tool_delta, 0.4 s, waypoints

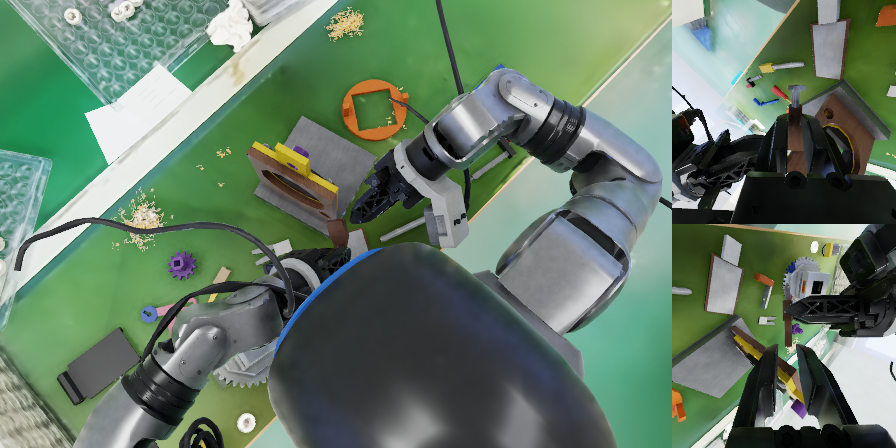R 30 599 127, -59 70 -40, -53 -71 -46, 17. L 5 631 84, 51 73 46, -83 56 2, 11. Camera 765, 0 98 19, 100 0 0

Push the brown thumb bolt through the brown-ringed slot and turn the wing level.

R500500500500500500499 L507496503502501501489
